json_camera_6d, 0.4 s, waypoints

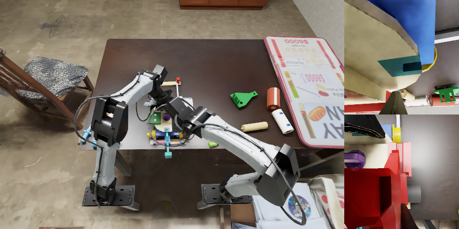R 46 34 766, -4 0 100, 100 -4 4, 8. L 8 -24 879, 55 52 66, 21 -85 49, 0. Camera 843, 2 -51 -86
{"right": {"position": [0.046, 0.034, 0.766], "rotation": [-0.040, -0.999, -0.003, 0.998, -0.040, 0.044], "gripper": 0.008}, "left": {"position": [0.008, -0.024, 0.879], "rotation": [-0.812, 0.133, 0.569, 0.207, -0.845, 0.493], "gripper": 0.000}}

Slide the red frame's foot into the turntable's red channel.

{"right": {"position": [0.048, 0.034, 0.779], "rotation": [-0.046, -0.999, 0.014, 0.998, -0.046, 0.047], "gripper": 0.000}, "left": {"position": [0.009, -0.015, 0.876], "rotation": [-0.811, 0.145, 0.567, 0.210, -0.833, 0.512], "gripper": 0.000}}
